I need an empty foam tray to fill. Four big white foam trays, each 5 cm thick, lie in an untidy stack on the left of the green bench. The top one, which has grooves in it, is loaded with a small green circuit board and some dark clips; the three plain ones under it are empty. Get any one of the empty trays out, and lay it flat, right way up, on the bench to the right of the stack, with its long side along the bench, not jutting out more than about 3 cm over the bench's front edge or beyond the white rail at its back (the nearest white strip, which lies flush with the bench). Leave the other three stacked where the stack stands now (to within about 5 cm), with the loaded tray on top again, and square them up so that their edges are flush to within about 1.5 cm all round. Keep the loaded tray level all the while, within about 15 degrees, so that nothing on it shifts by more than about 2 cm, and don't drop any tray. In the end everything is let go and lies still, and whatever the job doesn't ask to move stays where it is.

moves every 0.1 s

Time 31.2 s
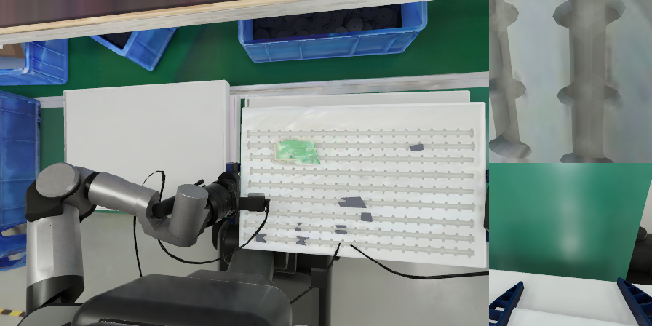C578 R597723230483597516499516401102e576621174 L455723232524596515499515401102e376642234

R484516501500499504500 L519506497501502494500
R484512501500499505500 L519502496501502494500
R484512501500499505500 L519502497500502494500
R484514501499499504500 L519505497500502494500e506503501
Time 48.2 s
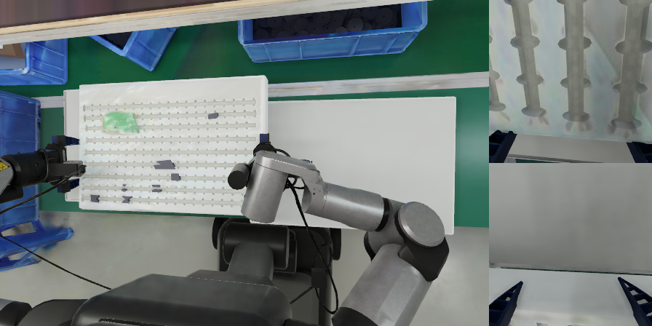C578 R469713250487598513500513401102e541651218 L326712251512599512499512401102e332600194

R465494498500497506500e485496514 L506503504499501496500
R464493499501497506500 L505503504500501496500
R469493498501497506500 L510503503500501496500
R470493497500497507500 L511503504499501496500
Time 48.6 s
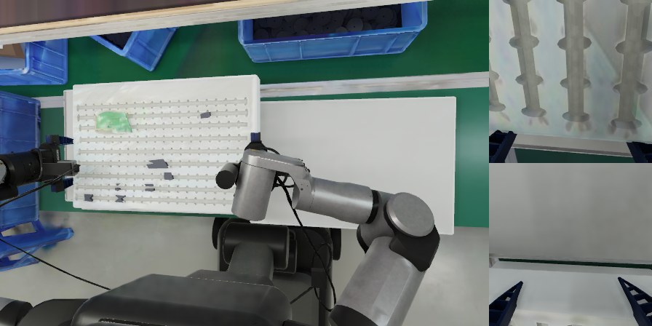C578 R464713251487598513500513401102e537651222 L321712251511599512500513401102e332601194

R469494498500497509500 L510503505499501496500
R464493498500497511500 L506503504500501497500
R463492498500496511500 L504504504500501497500e499510502
R463491497500496511500 L504504505500501496500e500512503
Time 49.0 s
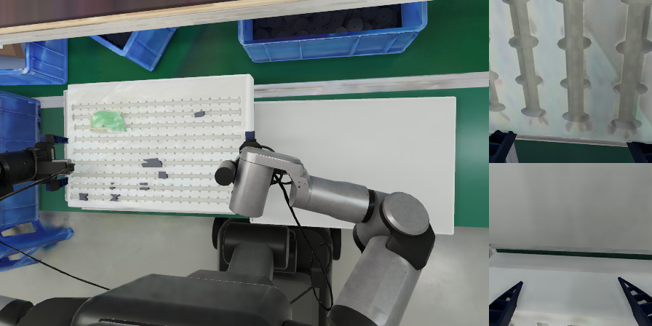C578 R459713252481597513500513401102e535652222 L316712252509599513500513401102e332603195

R465491497500497511500 L506504505500501496500
R465491496500497510500 L507504504499501496500
R465491496500497510500 L506504505499501496500
R464491497500496511500 L505504505500501496500
